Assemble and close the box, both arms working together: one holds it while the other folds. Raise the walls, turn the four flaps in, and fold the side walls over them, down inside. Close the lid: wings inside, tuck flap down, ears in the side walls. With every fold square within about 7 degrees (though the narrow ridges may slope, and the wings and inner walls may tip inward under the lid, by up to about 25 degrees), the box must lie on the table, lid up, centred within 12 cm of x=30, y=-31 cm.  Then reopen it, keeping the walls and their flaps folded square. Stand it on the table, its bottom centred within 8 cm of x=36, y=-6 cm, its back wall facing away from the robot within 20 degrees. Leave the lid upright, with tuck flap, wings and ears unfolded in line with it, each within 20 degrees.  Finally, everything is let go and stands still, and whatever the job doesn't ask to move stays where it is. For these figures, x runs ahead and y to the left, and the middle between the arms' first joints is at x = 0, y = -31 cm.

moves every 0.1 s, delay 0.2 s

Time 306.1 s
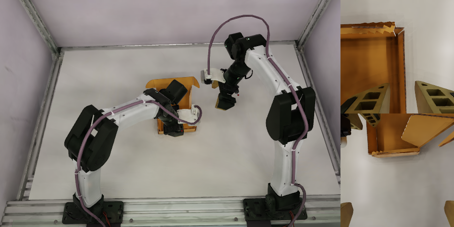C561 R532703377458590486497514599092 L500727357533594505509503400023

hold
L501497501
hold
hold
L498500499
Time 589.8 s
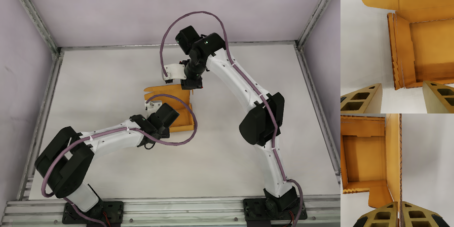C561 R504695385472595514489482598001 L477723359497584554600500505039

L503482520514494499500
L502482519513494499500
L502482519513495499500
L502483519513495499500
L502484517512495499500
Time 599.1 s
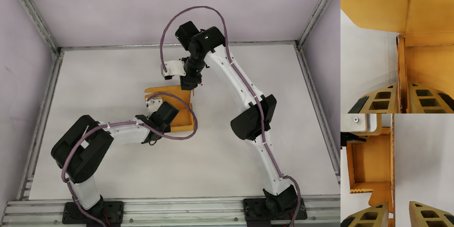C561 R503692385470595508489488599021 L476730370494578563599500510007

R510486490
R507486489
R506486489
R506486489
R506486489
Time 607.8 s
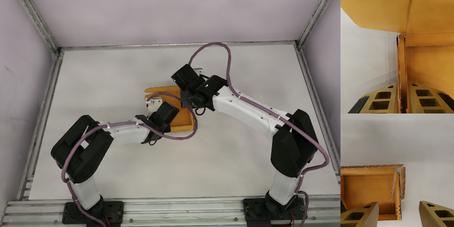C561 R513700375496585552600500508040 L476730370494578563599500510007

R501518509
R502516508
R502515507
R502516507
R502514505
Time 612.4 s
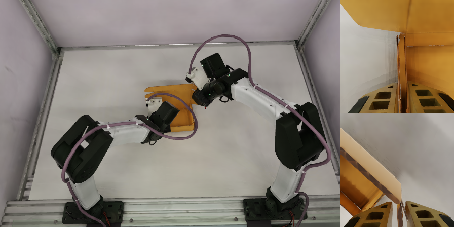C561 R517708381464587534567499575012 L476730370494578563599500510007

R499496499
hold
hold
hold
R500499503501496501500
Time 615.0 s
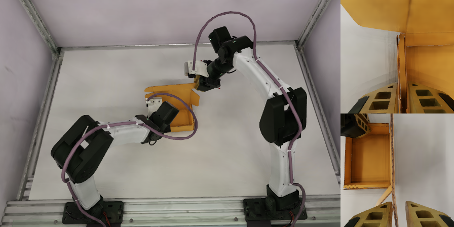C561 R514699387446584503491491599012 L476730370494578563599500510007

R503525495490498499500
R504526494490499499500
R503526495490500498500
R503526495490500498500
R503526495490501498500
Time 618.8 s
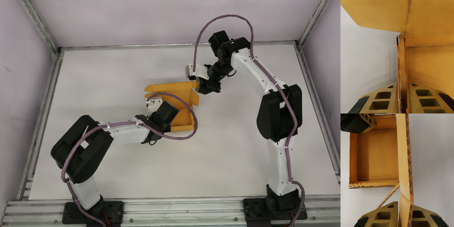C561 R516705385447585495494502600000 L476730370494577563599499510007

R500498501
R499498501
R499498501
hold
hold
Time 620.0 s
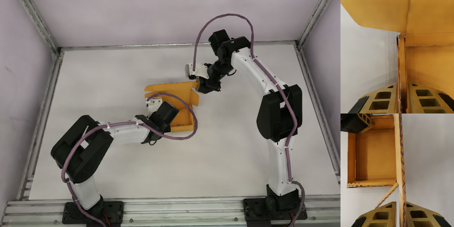C561 R516704386447585496494501600007 L476730370494578563599500510007

hold
R500502499
R504495499
R509488499
R515477500500500500507
R520467500500500501507
R529473497498502510516
R535486492496504520512
R529501486494504524514
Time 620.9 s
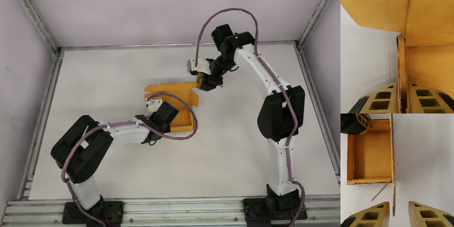C561 R518698388446584500494497600021 L476730369493578562599500510007

R515508491497503526508
R501509498502501527511
R496509500504501527507
R494513500506503531508
R494517501507505535505
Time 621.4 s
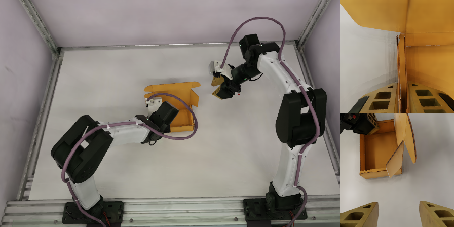C561 R530700383431572498502505600040 L476730369493578562599500510007

R485516503506504530500
R475511507507502524500
R467500512508500516500
R463499509505499511500
R467499506503498508500
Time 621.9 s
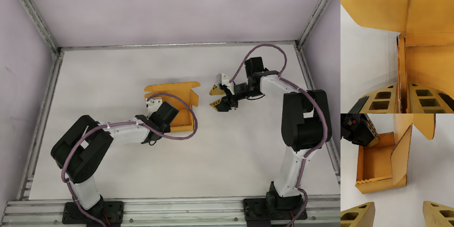C561 R528712380413548505508504600047 L476730369493578562599500510007

R475502504500499506500
R483506503498500505500
R485509502497500504500
R488511499496500503500
R492512498496499502500
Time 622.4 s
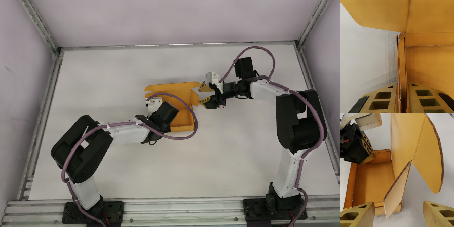C561 R517709383410542507507497600047 L476730370494578563599500510007

R496514498495499502500
R498514498496499501500
R498514498496499501500
R498514498496499501500
R498514498496499501500
R498512497496499501500
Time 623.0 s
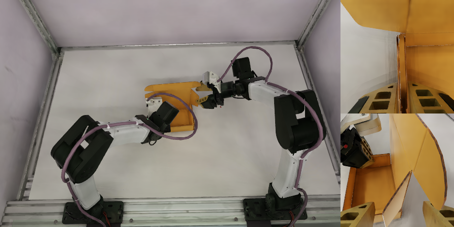C561 R515709383409541508507497600047 L476730370494578563599500510007

R498506497497499501500
R498500498
R498498499
hold
hold
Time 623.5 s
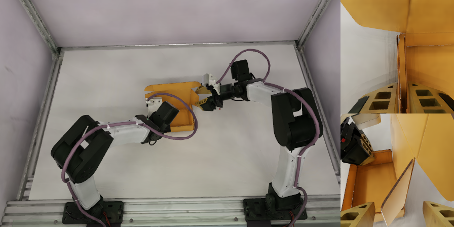C561 R515713383409541506507501600047 L476730370494578563599500510007

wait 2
R499499502500498500500
R497499504499496500500
R497498505499494500495
R499497504499493499495
R502497500499492499492
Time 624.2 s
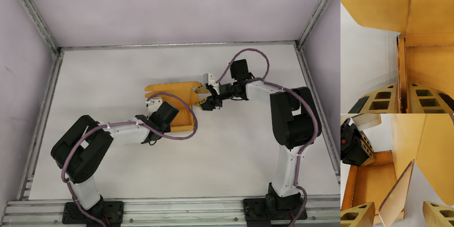C561 R514713383408540504505501600047 L476730370494578563599500510007

R505499498498492499492
R507501498498492499492
R508501498497492499492
R509500498497493499492
R510499498497493500492
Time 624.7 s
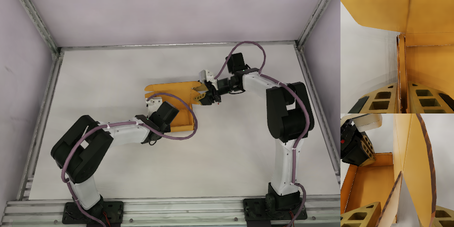C561 R513712386408540497496499600035 L476730370494578563599500510007

R511499497497494500492
R511499497496495500492
R510499496496496499492
R509498495496497499492
R508498495496498500492
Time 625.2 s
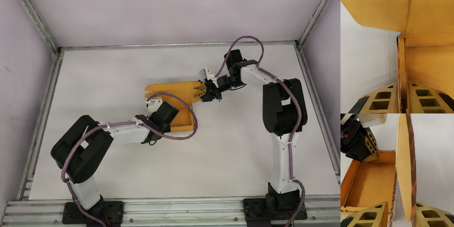C561 R513713387409540489487498599019 L476730370494578563599500510007

R508498496496499500494
R508498497496500500495
R507498498496500500495
R504498497497500499495
R501499499
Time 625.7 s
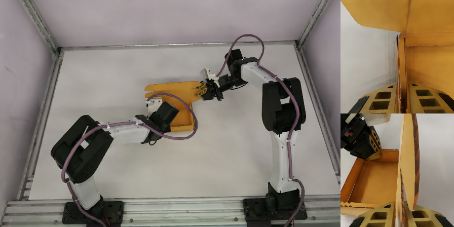C561 R515712386410540486484500599004 L476730370494577563599499510007

hold
hold
hold
R501499500499501500506
hold
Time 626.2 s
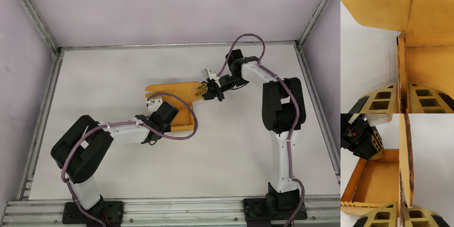C561 R515712386410540485484501599001 L476730370494577563599499511007

hold
hold
hold
hold
hold
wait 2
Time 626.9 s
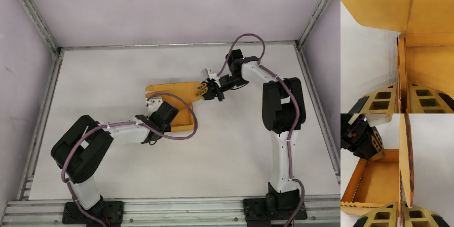C561 R515712386410540485484502599001 L476730370494577563599499510007

hold
R500500500501500500514
R500500500501500500512
R500499500502499500507
R497499500
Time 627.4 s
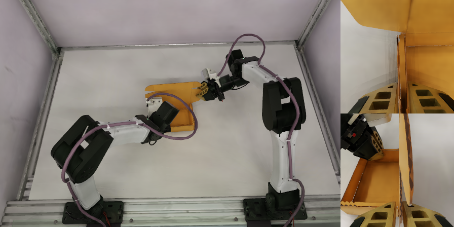C561 R516712386410540485485503599009 L476730370494578563599499510007

R497498499 L501499501
R497498499 L501499501
R503496500 L501499501
R510493502 L501499502
R518489503501499500508 L501499502
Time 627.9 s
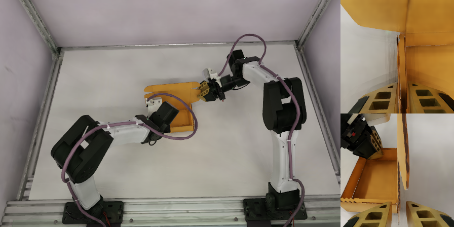C561 R516713386410540485485503599013 L476730369493578562599500510007

R524488504500500500508 L501499502
R524493502497500500505
R520497498495500499530
R515501496494499499530
R512504496494499499516 L501499501
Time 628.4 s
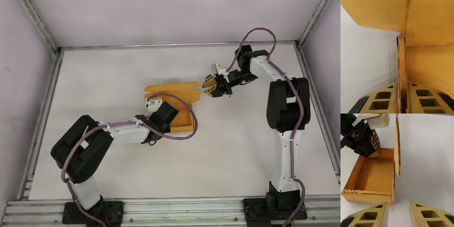C561 R523707389409540488485496599027 L476730369493578562599500510007

R511506497494499499500
R511506498494499499500 L501499501
R511506498494500499500
R511506498494500499500
R510507497494500499500
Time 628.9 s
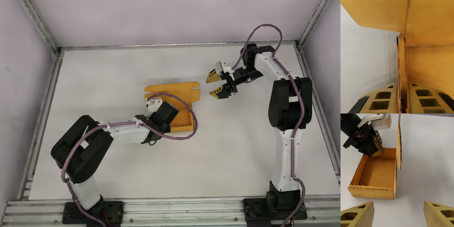C561 R527704389409540487484496599049 L476730369494578562599500510007

R507507498495500499500
R505508498494500499500
R503509498494500499500
R503509498494500499500
R503509498495500499500
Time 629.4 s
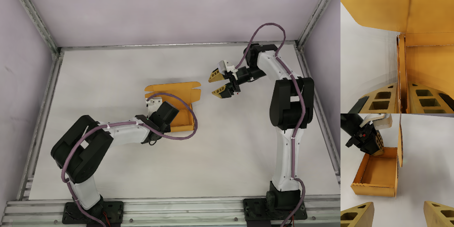C561 R529704389409540487484497599049 L476730370494578563599500511007

R503509499495500499500
R503508499495500499500
R502506499497500499500
R501502499
hold
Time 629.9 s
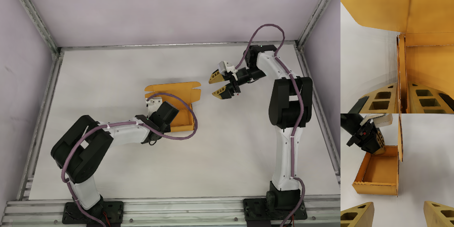C561 R529706389409540485484501599049 L476730370494578563599500511007

hold
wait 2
L498499501500501500500
L495497501500502500500
L490496501501503500500
L484495502501504499500
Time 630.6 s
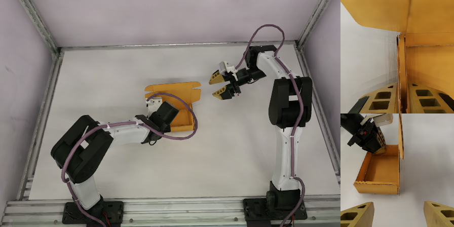C561 R530706388410540485484502599049 L476730370494577563599499511007

L477494503501504499500
L475494503500505498500
L475495503500506498500
L474496502499507498500
L473496502499508497500
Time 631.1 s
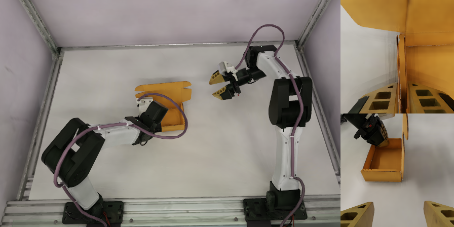C561 R530706388410540485484502599049 L468730370492577564599501512007

L472496502500508497500
L473496502500509497500
L475497503500509497500
L475497503500509497500
L475496503501509497500
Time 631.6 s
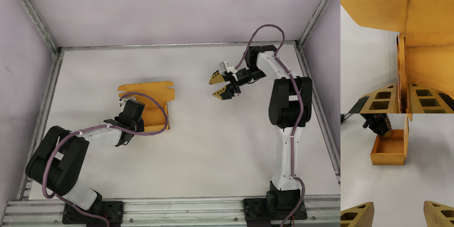C561 R530706388410540485484502599049 L450730370491578563599502511007

L475496503501509497500
L475495504501509497500
L477496504502509497500
L480496503502509497500
L491496502502509496500
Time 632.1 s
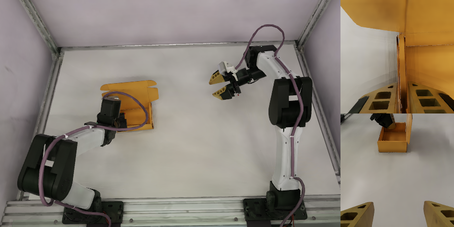C561 R530706388410540485484502599049 L434730371491578562599502512007

L495495504502508496500
L496496504502508496500
L495496503502507497500
L495497503503506497500
L499497503503506497500
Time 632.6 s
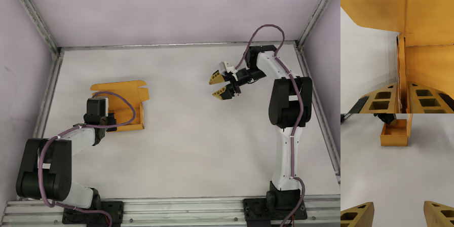C561 R530706388410540485484502599049 L426730371492578562599502511007

L499497503502505497500
L500497503502505497500
L500498503502505497500
L499499503502505496500
L501499502502505496500
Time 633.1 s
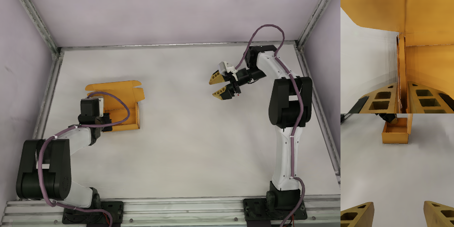C561 R530706388410540485484502599049 L422730371491578562599502511007

L504499502501505497500
L508499502501505497500
L509499502501505497500
L508499502501505497500
L508499502501505497500
L508499502501505497500
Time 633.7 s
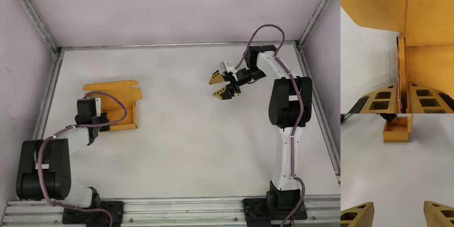C561 R530706388410540485484502599049 L419730371491578562599501512007

L506499502501504498500
L504499502501503498500
L502499501
hold
hold
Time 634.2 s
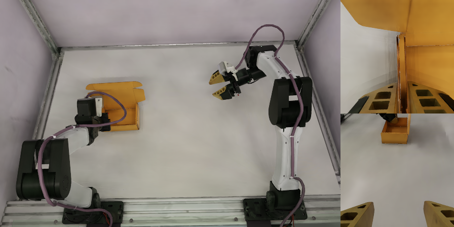C561 R530706388410540485484502599049 L422730371496578563600499507007

L498500500
L498500500
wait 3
L499501500
L499502500500499501500
L499502500
L499503499500499502500
L500504499499499503500
L500505499499499503500
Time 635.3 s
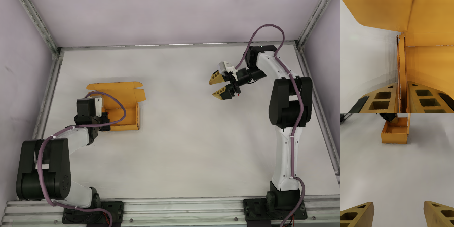C561 R530706388410540485484502599049 L422730372497577564600498507007

L499504500499499503500
L498504499499499503500
L498504499499499503500
L498505499499499503500
L498505499499499503500
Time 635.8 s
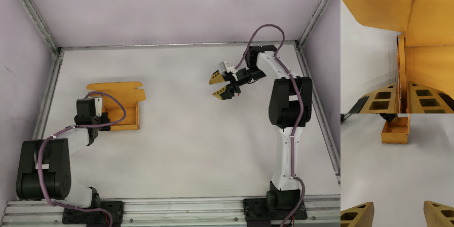C561 R530706388410540485484502599049 L422730372497577564600498507007

L499505499498499502500
L500504499
L501503499
L501502499
L501502499
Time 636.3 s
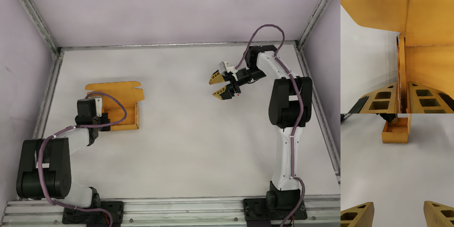C561 R530706388410540485484502599049 L421730372495577564600500508007

L501502499
L501502499
L501502499
L501502499
L501502499
L501501499
L501502498
L501501498
L501501498
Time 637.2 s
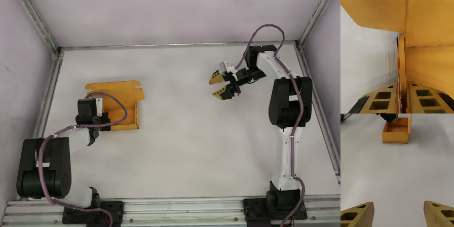C561 R530706388410540485484502599049 L421730372494577564600501508007

L501501498
L501501498
L500502498
L500502498499500500508
L500501498500500500508
L500500499500500500505
L500497502
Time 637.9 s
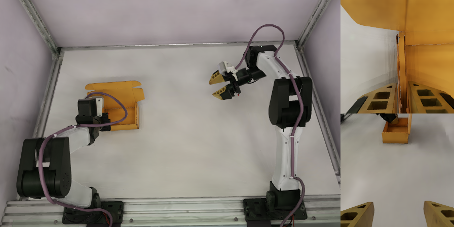C561 R530706388410540485484502599049 L421731371494578563600501508011

L499496503
L500496503
L499496503503500500509
L499496503503500500509
L499497503502500500505
L499497503
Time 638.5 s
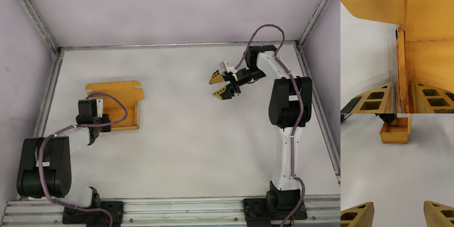C561 R530706388410540485484502599049 L421732371494579562600501508019

L499497502
L499497502
L499498501
L499498501
hold
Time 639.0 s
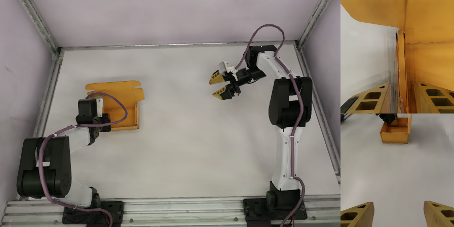C561 R530706388410540485484502599049 L421731371494578562600501508022

hold
L500496499
L500493498
L501487494
L501483491
L502477481499500500506
L502474473497500500506
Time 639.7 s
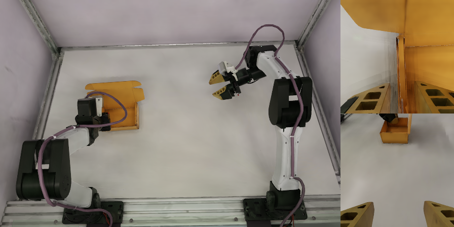C561 R530706388410540485484502599049 L421729372494576564600501508022

L503469463499500500521
L504467456500500500518
L501474456501500500522
L498481459501500500513
L495489463501500500520
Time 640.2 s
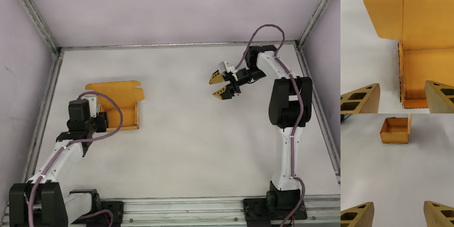C561 R530706388410540485484501599049 L422712364494569572600500508047

L493490464501500500513
L495496474499500500507
L499502484497502499500
L503510491494503499500
L503512493494502499500
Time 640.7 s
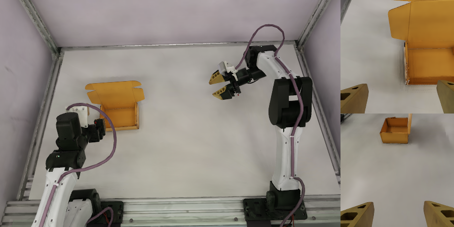C561 R530706388410540485484501599049 L419702353491561579599501510069

L503510495494502499500
L503510495495502499500
L503507496496502499500
L502504498
L501502499
